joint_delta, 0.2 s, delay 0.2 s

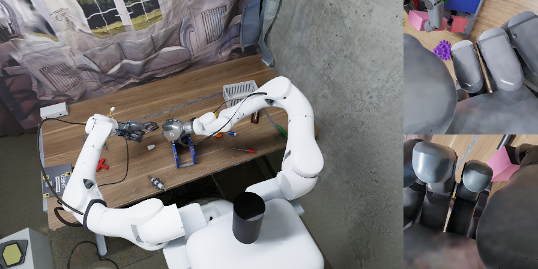R joints 45 -29 -138 -106 -67 -18 9, 573 54 142, 82 -7 -57, -14 -99 -9, 31, tips -50 -145 232, -48 -187 232, -8 -128 156, 13 -124 144, 20 -139 139. L joints 5 53 48 -92 -39 60 -38, 565 145 186, -34 -86 -37, 40 23 -89, 93, tips -70 123 226, -70 230 222, -16 144 139, 0 148 130, 17 150 127. Camera -195 170 1238, 52 -19 -83, -34 -94 0

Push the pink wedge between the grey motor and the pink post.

R497502500500507499508469t500500500 L499501502500498499502502t500500500i500499500
